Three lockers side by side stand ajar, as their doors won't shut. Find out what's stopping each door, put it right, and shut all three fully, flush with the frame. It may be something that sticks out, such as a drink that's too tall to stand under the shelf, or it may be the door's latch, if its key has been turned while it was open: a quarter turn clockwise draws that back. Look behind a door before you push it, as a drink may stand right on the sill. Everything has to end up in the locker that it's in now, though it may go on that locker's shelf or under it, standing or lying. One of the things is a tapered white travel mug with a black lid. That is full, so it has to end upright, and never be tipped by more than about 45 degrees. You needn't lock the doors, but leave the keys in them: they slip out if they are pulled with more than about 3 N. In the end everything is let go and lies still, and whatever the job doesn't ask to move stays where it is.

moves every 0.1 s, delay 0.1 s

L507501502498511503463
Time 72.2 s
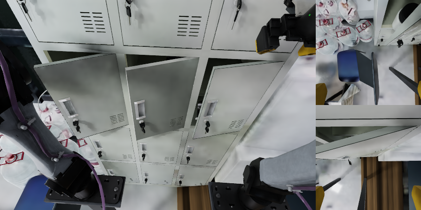C547 R582557349504587549600499492093 L383577340501588547600502494093

L514502503495523506463
L523501512494535509481
L529499519494542511500
L534497524495546511500
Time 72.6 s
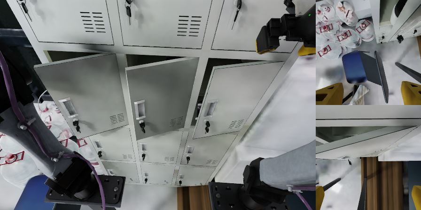C547 R582557349504587549600499492093 L386578343504590544596509474057

L535496525495548511500
L535496525496546510500
L535496525497544509500
L532497521497538507500
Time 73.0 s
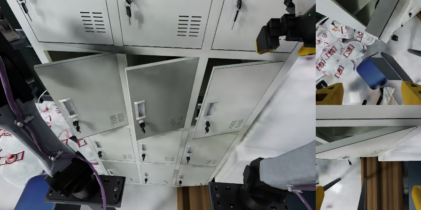C547 R582557349504587549600499492093 L397577355512592538568521430057

L529497519498532506500
L523498512498523503500
L518498508497516501500
L511498502497509500500
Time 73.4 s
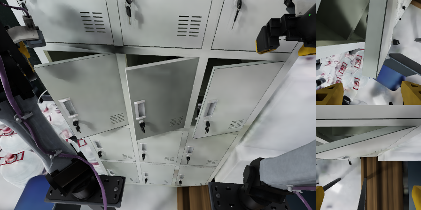C547 R582557349504587549600499492093 L403576362515592535545525415057

L508499498497505499500
L507500495497503498500
L506500495497502498500
L506500495497502498500
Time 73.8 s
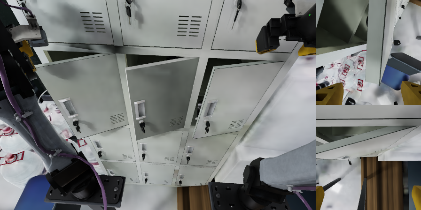C547 R582557349504587549600499492093 L404576363515592535543526413057

L506500495497502498500
L506499496497502498500
L504499497
L503499499
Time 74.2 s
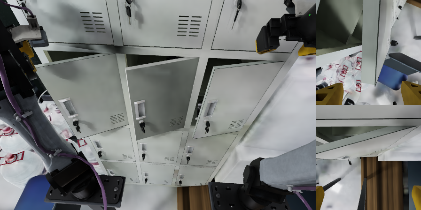C547 R582557349504587549600499492093 L405576362517593533542524412057

hold
hold
hold
hold
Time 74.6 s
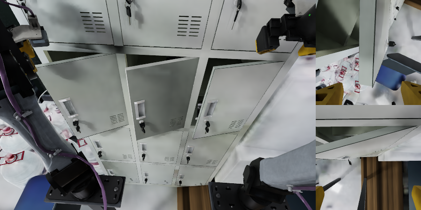C547 R582557349504587549600499492093 L406576361518593532541522412057

hold
L494511507498493503500
L489522514495486505500
L502532508490482500500
L515537498486480495500
L520529480484473492500
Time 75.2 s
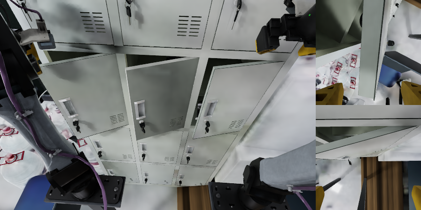C547 R582557349504587549600499492093 L408583363516596524549513414057

L520517468484468492500
L526503455486465494500
L535493445487465495500
L547489441488466493500
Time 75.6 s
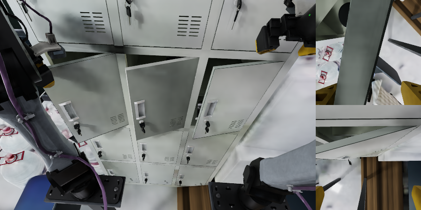C547 R582557349504587549600499492093 L414588355518597514569498428057

L554490443489467491500
L560493449491469488500
L564496453492471486500
L564497460496479485500
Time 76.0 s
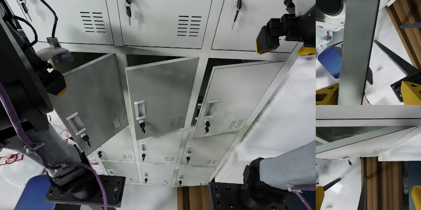C547 R582557349504587549600499492093 L429585339519597512586489449057

L564498465499485485500
L552499473501492488500
L541501479501496490500
L525502487501497492500
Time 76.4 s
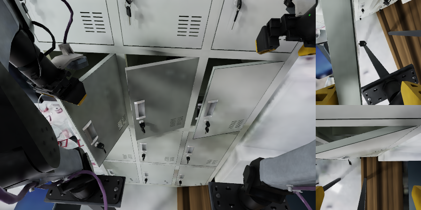C547 R582557349504587549600499492093 L445583329525596514589483457057

L516503492500497493500
L511503495499497494500
L510503496500497495500
L509503496500497495500
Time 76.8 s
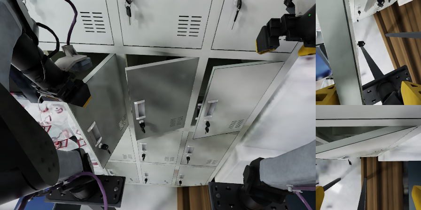C547 R582557349504587549600499492093 L447583327527595514589481458057

L509503496500498495500
L507501497500498496500
L505500498501499497500
L503500499
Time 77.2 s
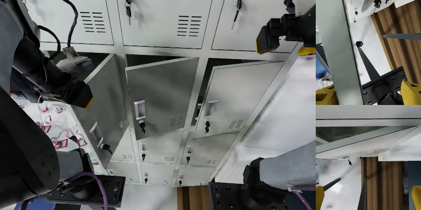C547 R582557349504587549600499492093 L449584327530594514589478459057

hold
hold
hold
hold
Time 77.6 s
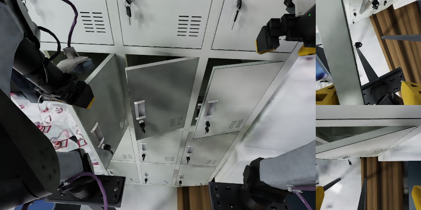C547 R582557349504587549600499492093 L450584326531594515589477459057

L496493500502491501500
L492485500505482502500
L491474501512475501500
L490464503517472501500
L488458515524475499536
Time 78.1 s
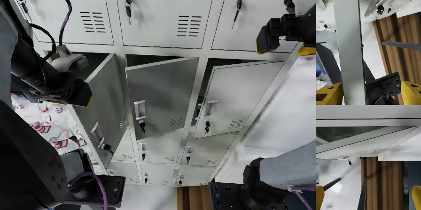C547 R582557349504587549600499492093 L449579325527592528595479476057

L486457527528479497536
L474464546532485492519
L462467563536490490500
L442485574538499494500
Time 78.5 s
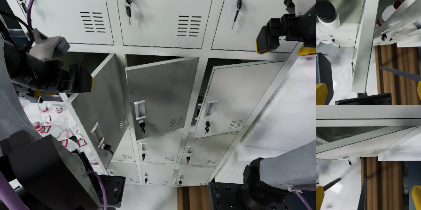C547 R582557349504587549600499492093 L446571329526582551596474492092

L430505576538508499500
L431529570539517508500
L436540565542523516500
L447550558543523522500
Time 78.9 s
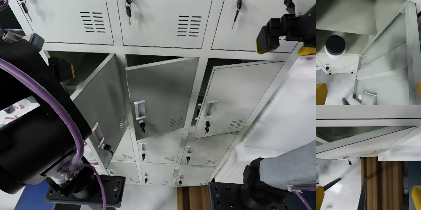C547 R582557349504587549600499492093 L430580349538562569591461484092

L453553553544521524500
L461560546540517522500
L464564542537513520500
L469565536533509519500
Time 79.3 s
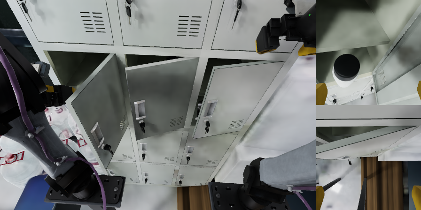C547 R582557349504587549600499492093 L421604362549542576587472459092

L473565532530507518500
L476563529528506519500
L478562527526504519500
L483563523523503518500
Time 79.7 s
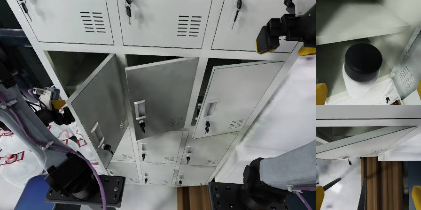C547 R582557349504587549600499492093 L416631368552529580585483451092

L488563520520502517500
L491557517516502515500
L492551515513501513500
L495538511510501510500
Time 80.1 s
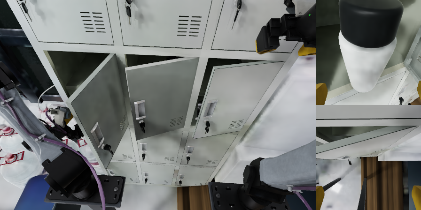C547 R582557349504587549600499492093 L416655371552524582585491449092

L498530507507501507500
L499516505506501506500
L497507505506501506500
L497502505505501506500
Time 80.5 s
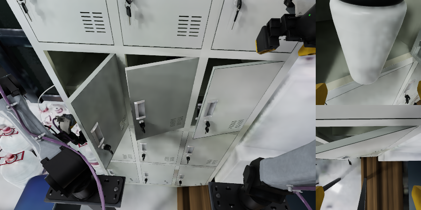C547 R582557349504587549600499492093 L416665371552522583585494448092

L497501505505501505500
L498502505504501505500
L498502505504501505500
L498502504503501504500
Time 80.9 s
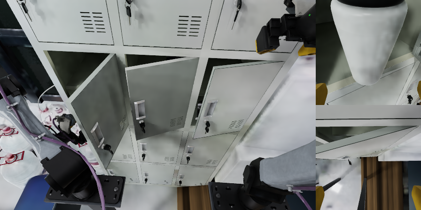C547 R582557349504587549600499492093 L416665372551522583585497448092

L499502502502500503500
hold
hold
hold
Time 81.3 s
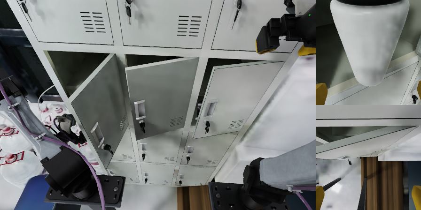C547 R582557349504587549600499492093 L415665373551521583585501448092

hold
hold
hold
L501497510501501499500
L502493522502502499500
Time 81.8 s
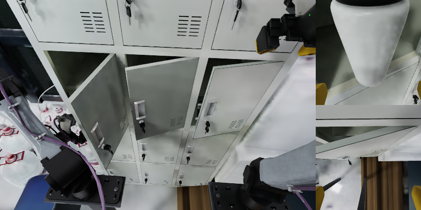C547 R582557349504587549600499492093 L415665373551521583585501447092

L506493528504503499500
L507494530505504500500
L508497525504503499500
L507498523503503499500
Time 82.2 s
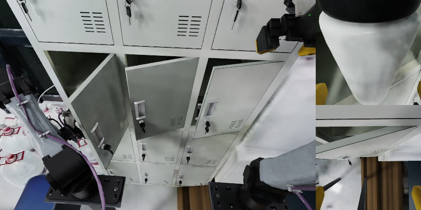C547 R582557349504587549600499492093 L420664381557517580581501442092

L506497520503502500500
L505497518503501500500
L505500515503501500500
L504502513502501501500
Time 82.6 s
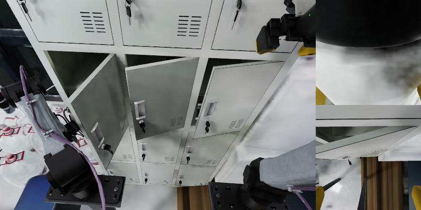C547 R582557349504587549600499492093 L425664386561514578578501438092

L501501509
L498500506
L496500504501498502470
L496500504501498501470
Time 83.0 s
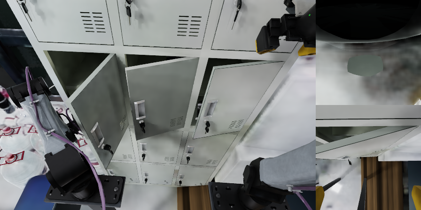C547 R582557349504587549600499492093 L426665388563513577577501437087

L496500503501498501482
L496500503500498501482
L496500503500498502482
L496500503
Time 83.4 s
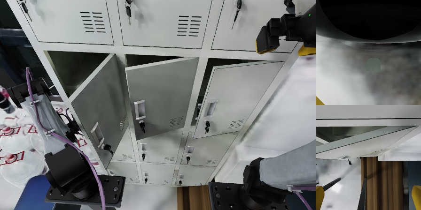C547 R582557349504587549600499492093 L426665388563513577577501437081

L496500503
L497500503
L497500503
L497500503
L497500503
L497500502
L497500502
L497500502
L497500502
L498500502
L498500502
L497500502
L497500502
L498500502
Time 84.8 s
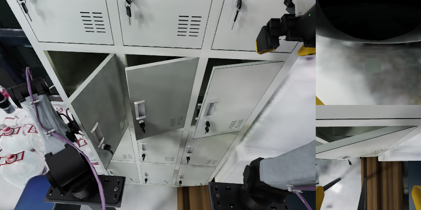C547 R582557349504587549600499492093 L426665388563513577577502437081

L498500501
L498500501
L498500501
L498500501
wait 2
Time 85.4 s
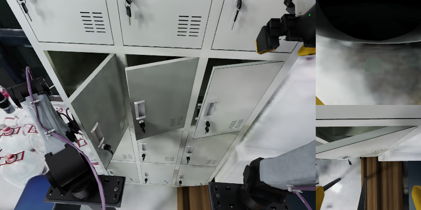C547 R582557349504587549600499492093 L426665388562513577578501437081

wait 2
L499504497497499499490
L498508495493499498490
L501497493492500498490
L505486492491500499490
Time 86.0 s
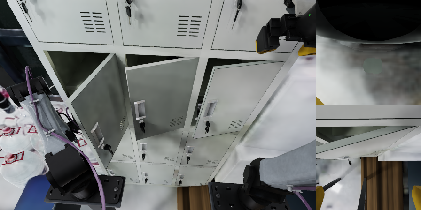C547 R582557349504587549600499492093 L425665389562516577578500438081

L509470485492500497490
L513454480494502493490
L516438483499505492490
L516429489503506492490
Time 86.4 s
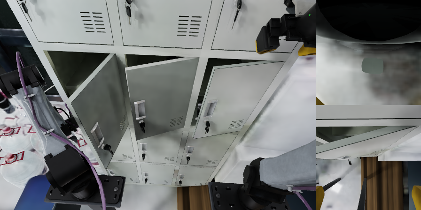C547 R582557349504587549600499492093 L425657386554528579583493445081

L516425493504506492490
L520427494503505491490
L523428493503505491490
L525429494504505491490
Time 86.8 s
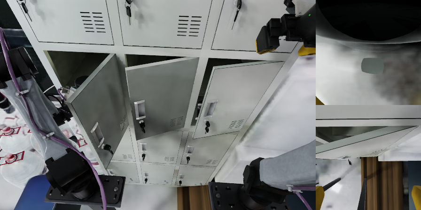C547 R582557349504587549600499492093 L424636386550528582586496449081

L526436494505506492490
L525443493505506493490
L523455492504506493490
L522464492503506492490
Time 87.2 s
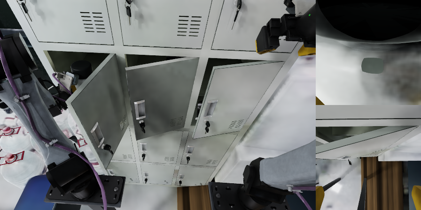C547 R582557349504587549600499492093 L426621386547526584587499451081

L522467492504507493490
L523468492506508495490
L522473492506509495490
L520478493506510495490
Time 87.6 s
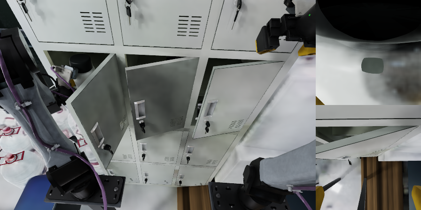C547 R582557349504587549600499492093 L428614386545526586589500454080

L518484494505510494490
L517487494505510494490
L518486494505510495490
L518486494505511495490
